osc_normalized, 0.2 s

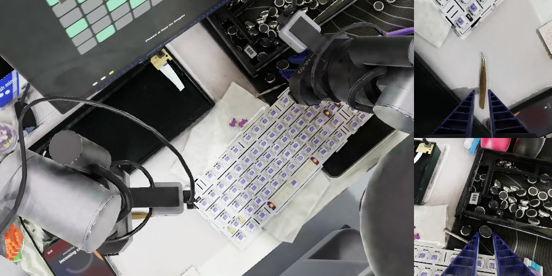R 318 -199 18, 59 15 -79, 24 -97 0, 24. L 289 150 23, -10 -14 -98, -83 56 0, 23. Camera 165 91 861, 16 -13 -98, -62 -78 0

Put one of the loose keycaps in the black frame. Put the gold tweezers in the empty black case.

[0.011, 0.002, -0.023, 0.000, 0.000, 0.000, 0.55, -0.003, -0.005, -0.025, 0.000, 0.000, 0.000, 0.56]
